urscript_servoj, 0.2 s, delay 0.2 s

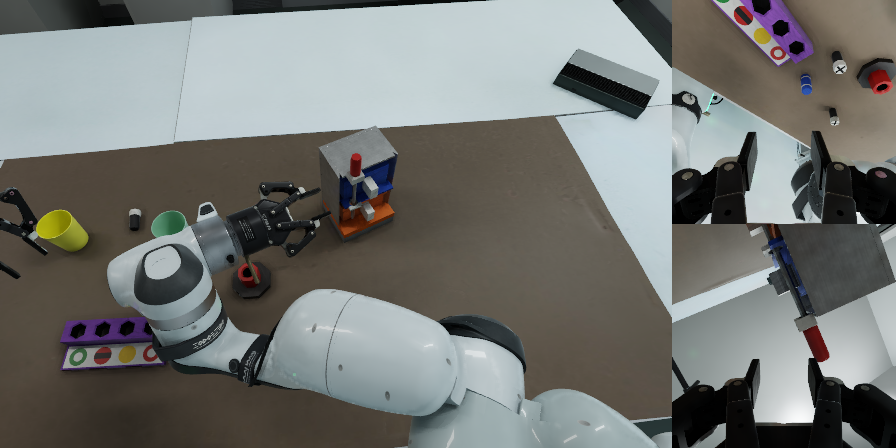R joints 53 54 11 -53 -79 55 -39, 527 -12 245, 41 -90 -13, 85 33 41, 43. L joints -24 -4 34 -103 -16 76 -36, 438 442 293, -33 -38 -86, 76 -65 0, 44. Camera 145 -5 810, 51 -5 -86, -10 -99 0
servoj([0.9318, 0.9461, 0.1981, -0.9236, -1.3741, 0.9572, -0.6761]) # right
rq_move(129) # right
servoj([-0.4224, -0.0640, 0.5904, -1.7914, -0.2774, 1.3253, -0.6351]) # left
rq_move(128) # left

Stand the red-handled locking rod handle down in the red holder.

servoj([0.8879, 0.7546, 0.1107, -1.3761, -1.5671, 1.1247, -1.0174]) # right
rq_move(130) # right
rq_move(129) # left
